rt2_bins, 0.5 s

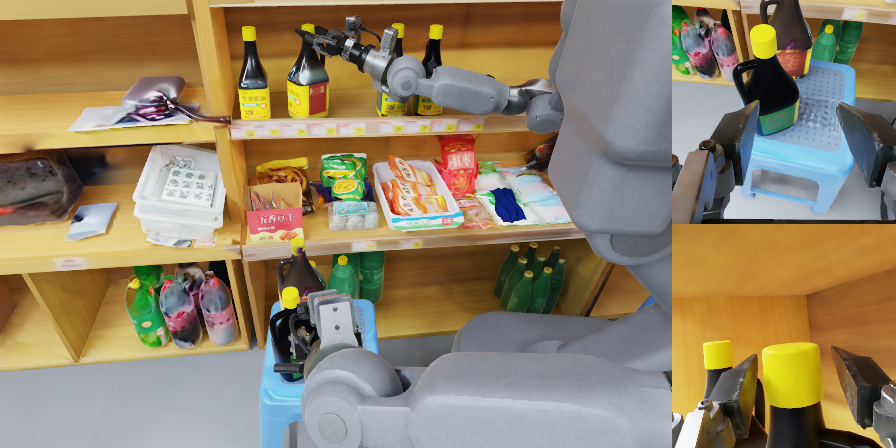R 603 -491 573, 91 -32 28, -33 -94 0, 52. L 474 249 306, 23 -77 -59, -96 -29 0, 51. Camera 397 704 870, 8 -79 -61, -99 -10 -1

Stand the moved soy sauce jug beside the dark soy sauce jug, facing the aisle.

0 128 127 128 128 128 119 103 128 128 128 128 128 128 104
